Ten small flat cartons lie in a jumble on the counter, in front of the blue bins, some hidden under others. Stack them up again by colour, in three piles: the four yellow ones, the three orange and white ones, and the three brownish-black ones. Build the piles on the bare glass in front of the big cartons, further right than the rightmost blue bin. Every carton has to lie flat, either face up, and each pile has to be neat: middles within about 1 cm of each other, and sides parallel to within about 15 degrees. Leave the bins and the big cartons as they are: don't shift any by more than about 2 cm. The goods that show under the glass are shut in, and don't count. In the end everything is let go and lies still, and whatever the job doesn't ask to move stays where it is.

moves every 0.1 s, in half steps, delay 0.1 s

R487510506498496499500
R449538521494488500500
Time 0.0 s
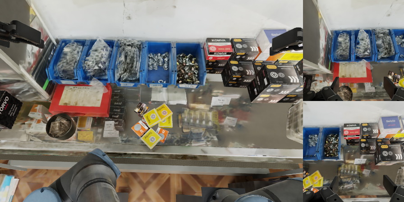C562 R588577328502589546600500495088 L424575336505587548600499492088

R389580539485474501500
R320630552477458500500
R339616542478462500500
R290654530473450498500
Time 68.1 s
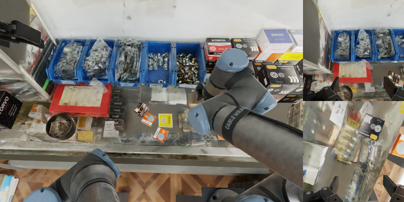C562 R556665330500600500538500407087 L424575336505587548600499492088

R296496406500406500500
R297496387500402500500
R309498378500404500500
R339498383500416500500
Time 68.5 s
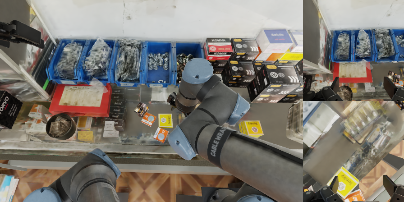C562 R531665320500600500570500429087 L424575336505587548600499492088

R382500404500436500500
R427500434500458500500
R460502459498476499500
R481502478498488499500
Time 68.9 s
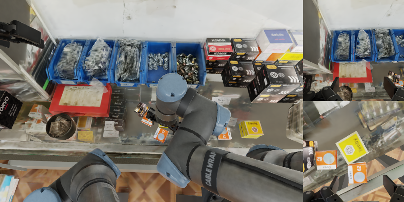C562 R514664308499600500588501452087 L424575336505587548600499492088

R492502488499494497500
R498502495
hold
hold
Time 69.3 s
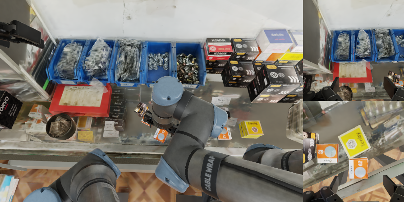C562 R513665306500600500590500456087 L424575336505587548600499492088

hold
hold
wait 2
R500512500501500503483
R500524500501500503483
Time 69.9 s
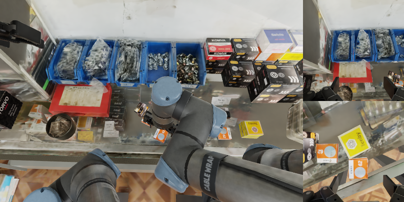C562 R513665306501600500590499456087 L424575336505587548600499492088

R500534500499500502483
R500544500
R500548500
R500548500
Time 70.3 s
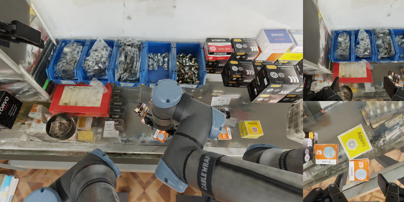C562 R512668307500600500590500456070 L424575336505587548600499492088

R501548498
R501548498
R501550498
R501550498
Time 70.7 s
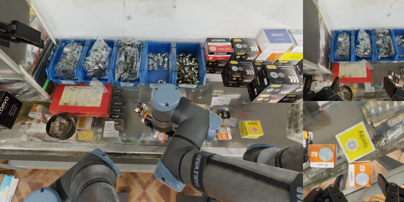C562 R512674307500600500590500456070 L424575336505587548600499492088

R501542498
R501534498
R501520498500498500460
R501510498500498500460
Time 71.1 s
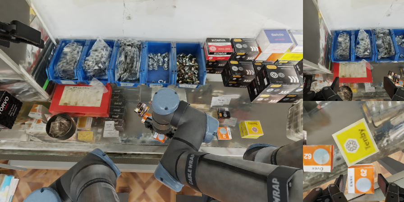C562 R512679307500600500590500456070 L424575336505587548600499492088

R503504499500498500460
R501500498
R501498498500500500460
R503494499500500500460
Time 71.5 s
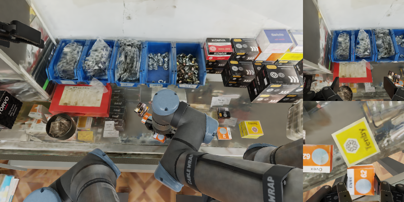C562 R512680307500600500590500457050 L424575336505587548600499492088

R503482499500500500460
R501470498500500500460
R500460500
R500454500
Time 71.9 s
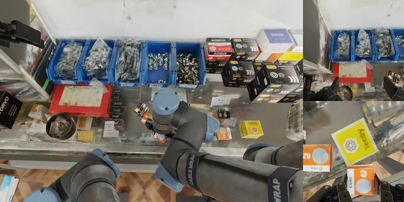C562 R513678306500600500590500457050 L424575336505587548600499492088

R500462500
R500460500
R500460500
R498456499
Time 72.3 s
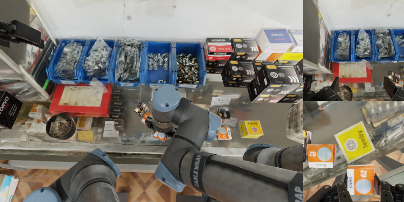C562 R513673306500600500590500457050 L424575336505587548600499492088

R498452499
R498460499
R500472500
R500482500
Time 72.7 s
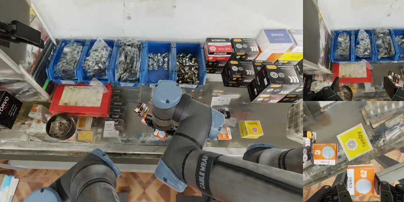C562 R513668306500600500590500457050 L424575336505587548600499492088

R500490500
R500494500
hold
hold
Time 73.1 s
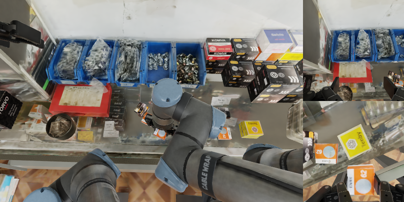C562 R513667306500600500590500457050 L424575336505587548600499492088

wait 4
R504502501
R518500509500498500490
R542500518500494500490
R570500529500488500490
R600500536500484500490
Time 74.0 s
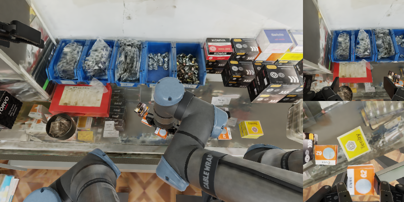C562 R515666308500600500591500458050 L424575336505587548600499492088

R629498538500480500490
R650498538500476500490
R670498532500474500490
R683500524500470500490
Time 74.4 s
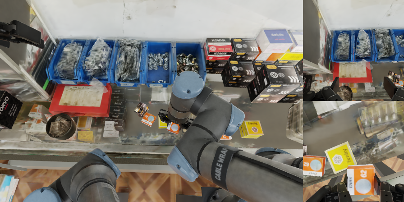C562 R529666312500600500594500465050 L424575336505587548600499492088

R692500513500470500490
R695500499500468500490
R691502487501470498490
R681502474501470498490
